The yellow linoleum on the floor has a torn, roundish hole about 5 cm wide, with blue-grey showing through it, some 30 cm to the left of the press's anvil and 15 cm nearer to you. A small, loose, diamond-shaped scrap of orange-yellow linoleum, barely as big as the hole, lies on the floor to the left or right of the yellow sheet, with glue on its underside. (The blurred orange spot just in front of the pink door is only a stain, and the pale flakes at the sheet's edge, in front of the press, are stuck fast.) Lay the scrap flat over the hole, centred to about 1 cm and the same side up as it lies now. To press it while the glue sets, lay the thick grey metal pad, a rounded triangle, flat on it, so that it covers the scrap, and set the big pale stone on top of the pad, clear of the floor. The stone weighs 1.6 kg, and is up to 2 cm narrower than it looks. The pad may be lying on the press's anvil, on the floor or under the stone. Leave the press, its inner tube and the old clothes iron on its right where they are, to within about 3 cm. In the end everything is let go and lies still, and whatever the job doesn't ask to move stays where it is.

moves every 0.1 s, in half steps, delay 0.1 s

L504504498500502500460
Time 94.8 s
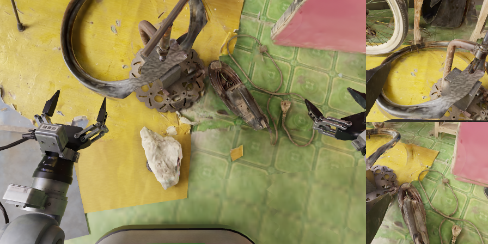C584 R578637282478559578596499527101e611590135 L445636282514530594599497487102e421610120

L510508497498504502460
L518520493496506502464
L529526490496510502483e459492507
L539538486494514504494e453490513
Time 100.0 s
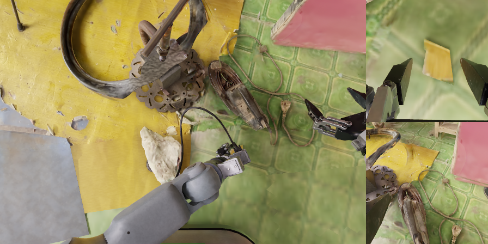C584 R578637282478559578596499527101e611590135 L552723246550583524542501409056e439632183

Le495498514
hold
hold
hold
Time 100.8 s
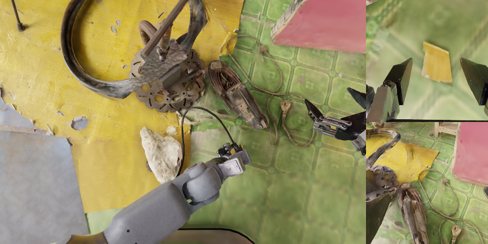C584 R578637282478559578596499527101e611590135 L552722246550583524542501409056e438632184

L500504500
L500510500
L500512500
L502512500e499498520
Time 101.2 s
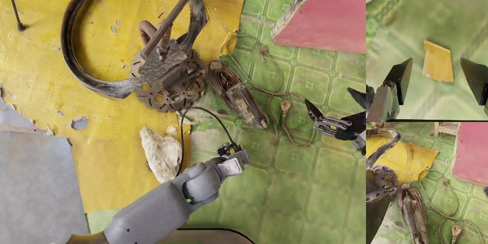C584 R578637282478559578596499527101e611590135 L552724246550583524542502409056e438632185

L506510500e498498524
L500512502
L498514498
L500512498
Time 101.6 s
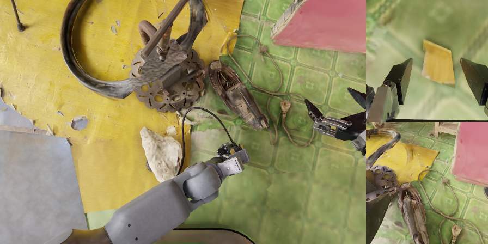C584 R578637282478559578596499527101e611590135 L552726247550583524542502409056e438632188

L504512498
L504512498e501496520
L502510498e496496524
L498506502
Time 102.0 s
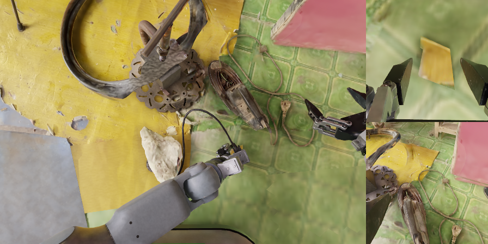C584 R578637282478559578596499527101e611590135 L553728246550583524542501409056e438632189

L498506502
L500504500
L502504498
L502504498e497496520
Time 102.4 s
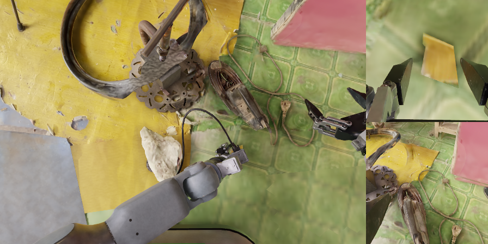C584 R578637282478559578596499527101e611590135 L552729246550583525542502409056e438631191

L504504498e496494524
L500504502
L498504500
L498504500
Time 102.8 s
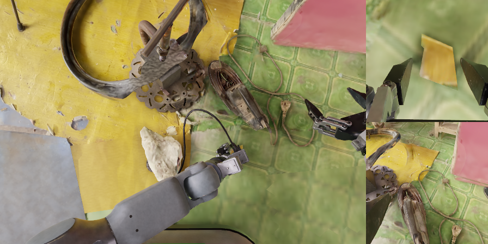C584 R578637282478559578596499527101e611590135 L553730246550583524542501409056e438631194

L498506500
L498506498e497496520
L498508498e497494522
L500500500500500500500
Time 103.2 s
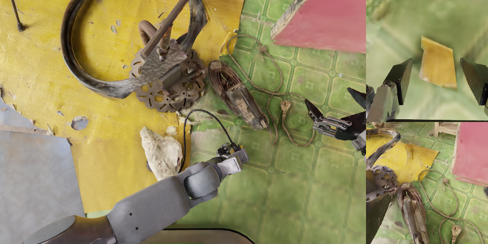C584 R578637282478559578596499527101e611590135 L554730247551583525542501409056e437630195

L500500500
hold
hold
L500502498500502500472
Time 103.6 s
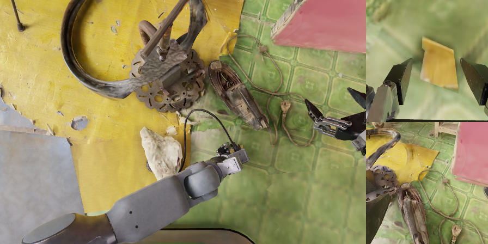C584 R578637282478559578596499527101e611590135 L554730247551583525542501409056e437630197

L500502498500502500472
L498502498500500502481
L498502498500500502491
L498502498500500500491
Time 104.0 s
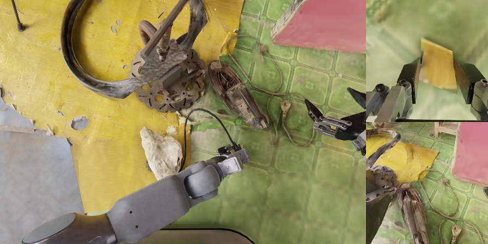C584 R578637282478559578596499527101e611590135 L554729247551582525542501409038e437630197

L498502498500500500491
L498490498
L498478498
L504462500
L510450505
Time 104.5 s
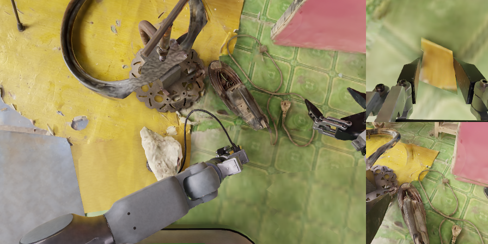C584 R578637282478559578596499527101e611590135 L553728246550583524542502409038e436630196

L510464505e487494515
L508482504e491496515
L504492506
L504492504
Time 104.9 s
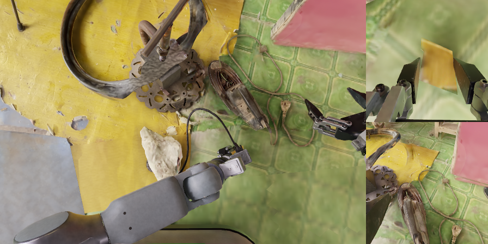C584 R578637282478559578596499527101e611590135 L553723246550583524542501409038e434629198

L504492502
L504496502
L502498502
hold
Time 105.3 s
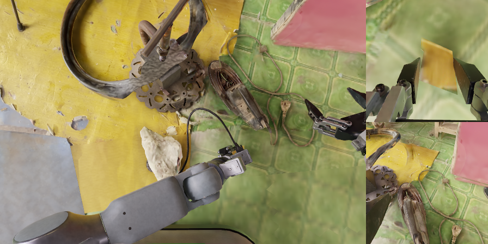C584 R578637282478559578596499527101e611590135 L553722246551583525542501409038e434629198

hold
hold
L496496502
L490494503
L476490504
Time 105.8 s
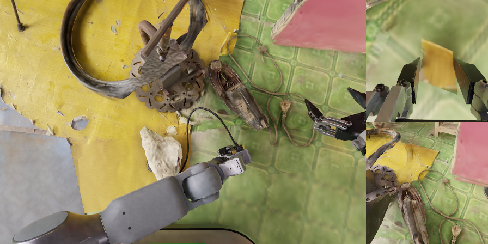C584 R578637282478559578596499527101e611590135 L553722247551583525542501409038e432629198

L466484506
L453476511500498500490e447486517
L447470513e441480518
L441468514502498500490
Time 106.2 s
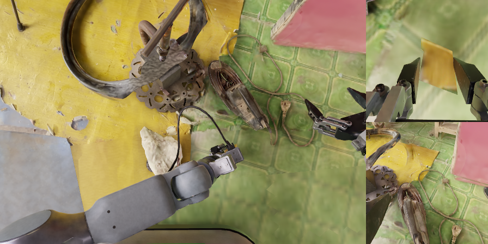C584 R578637282478559578596499527101e611590135 L545719248550583525543501410038e424627199

L443468510
L443466512
L441466512500498498490e437472510
L439464516e437468512
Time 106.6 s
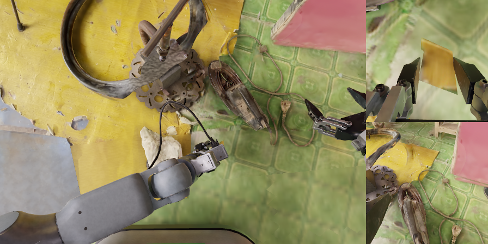C584 R578637282478559578596499527101e611590135 L532713251550583526544501410038e412623200

L441466514502498500490
L443468510
L441468512500498498490
L437472514e443460508
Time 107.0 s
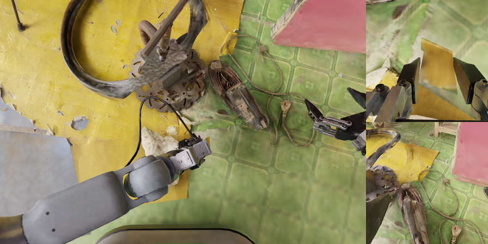C584 R578637282478559578596499527101e611590135 L519707253549583527546501411038e400617200

L437474516500496500490e445456511
L435482516
L437488510
L433496512500498500490
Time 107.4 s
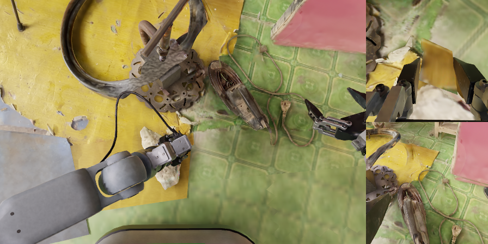C584 R578637282478559578596499527101e611590135 L505703256549583528548501412038e389609201

L433498514
L431498516500496500490
L431498516
L431498516e464458496
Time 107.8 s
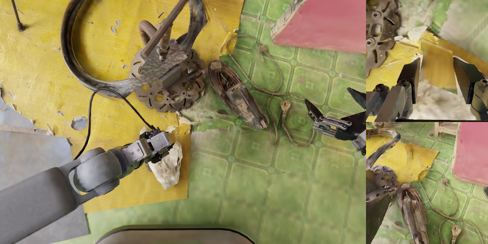C584 R578637282478559578596499527101e611590135 L491703259549583529549501413038e381602198

L431498516500498500490e466458496
L427500515
L427502513500496500490
L427502515
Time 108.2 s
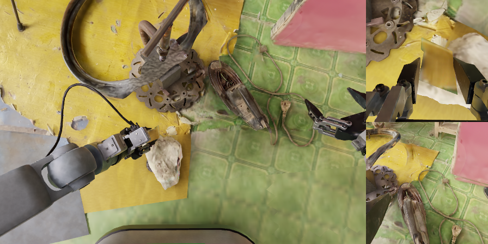C584 R578637282478559578596499527101e611590135 L477702262549582529550501414038e374594197

L427504515
L427506515500496502490
L427506519
L429510516
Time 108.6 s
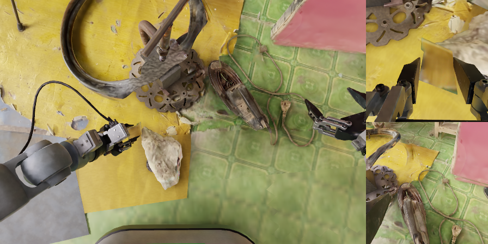C584 R578637282478559578596499527101e611590135 L463703264548582530552501415038e369588194

L427516515500496500490
L425520517
L427524515
L427526513500496502490e497500486
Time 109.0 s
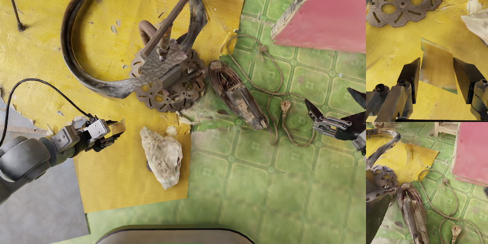C584 R578637282478559578596499527101e611590135 L450706267549582531553501415038e367584192

L425526515e499502486
L425528513500496502490
L423526515
L425526513500496502490
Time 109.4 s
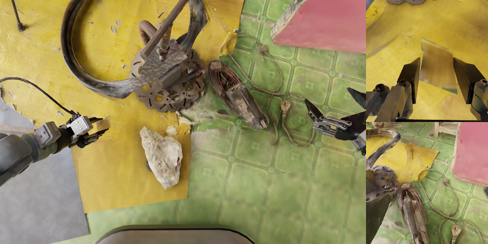C584 R578637282478559578596499527101e611590135 L436710270548582532555501416038e367584191

L423526513
L425526513500496502490
L435524514
L457516511
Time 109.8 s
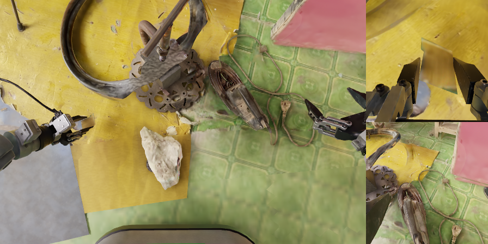C584 R578637282478559578596499527101e611590135 L422715272547582533556501417038e367585191

L467516510500496500490
L473518508
L472520506
L478514505
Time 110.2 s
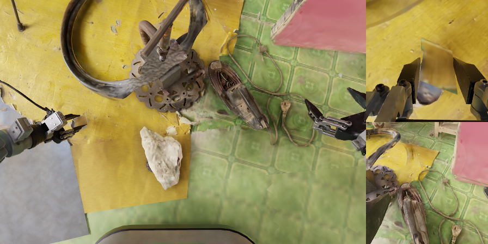C584 R578637282478559578596499527101e611590135 L415719274546582534557501418038e368587192

L484512505
L490512503
L490514503
L490512503
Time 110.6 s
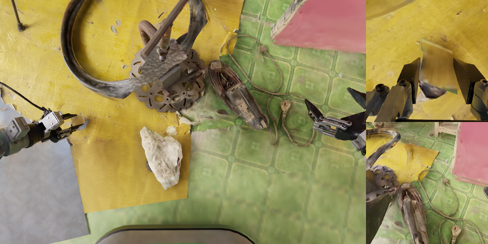C584 R578637282478559578596499527101e611590135 L412721275546582534558501418038e370588193

L492508501
L496510500e506512494
L498514500
L500512498
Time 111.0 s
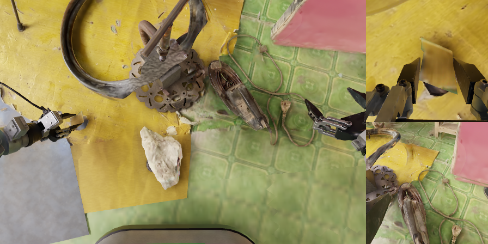C584 R578637282478559578596499527101e611590135 L411723275546582534557502418038e371590193

L498506498
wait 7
L500502496
L500506494
L499508492
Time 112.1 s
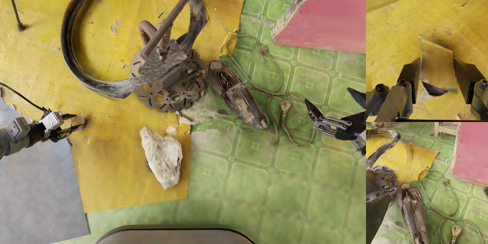C584 R578637282478559578596499527101e611590135 L411724275546582534558501418038e371592193

L499508492
L497508492
L499508492
L498512494
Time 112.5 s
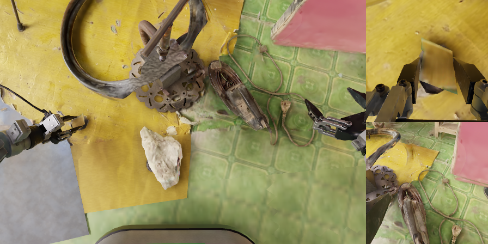C584 R578637282478559578596499527101e611590135 L411725274546582534558501418038e372592193

L500514496
L500510498
L498506498
L498504498
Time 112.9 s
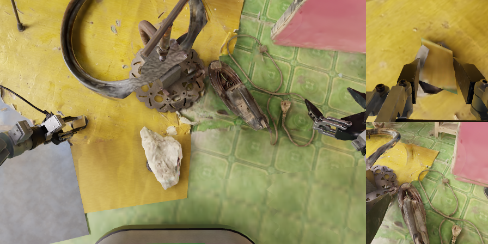C584 R578637282478559578596499527101e611590135 L411727273546582534558502418038e373593193

L498504498
L500506498
L500506498
L500504498
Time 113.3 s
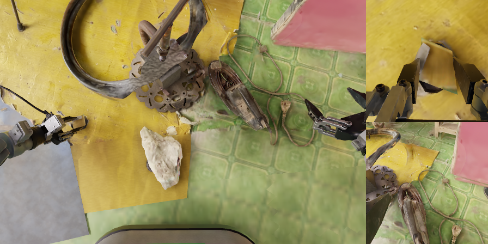C584 R578637282478559578596499527101e611590135 L411728273546582534558502418038e373594193

L498504498
L500504498
L500504498
L500504498
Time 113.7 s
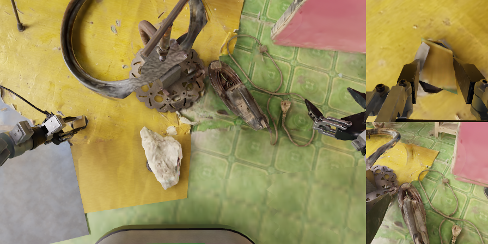C584 R578637282478559578596499527101e611590135 L411728273546582534558502418038e373594193

L500504498
L500500500
hold
L500498500
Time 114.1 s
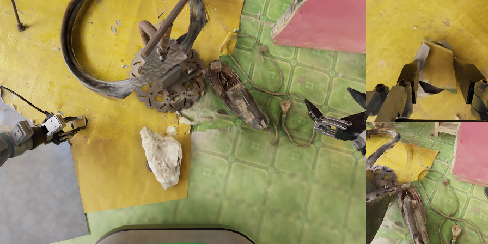C584 R578637282478559578596499527101e611590135 L411728273546582534558502418038e373594193

hold
hold
hold
hold
